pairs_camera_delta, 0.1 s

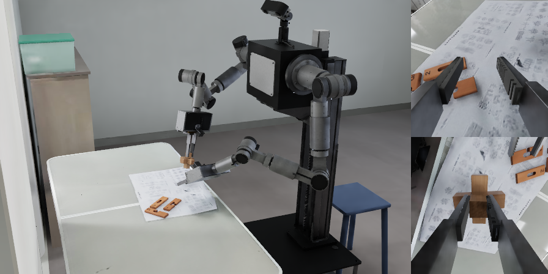R -65 68 1896, -15 98 14, -66 1 -75, 18. L -84 178 1808, -69 35 63, 65 -7 76, 37. Camera 864, 0 -94 -34

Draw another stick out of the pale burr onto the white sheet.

R: position x=+0 y=+0 z=+0 grip=-18 | L: position x=+34 y=-51 z=+35 rotation rx=-0.4 ry=+1.3 rz=+5.0 grip=-1
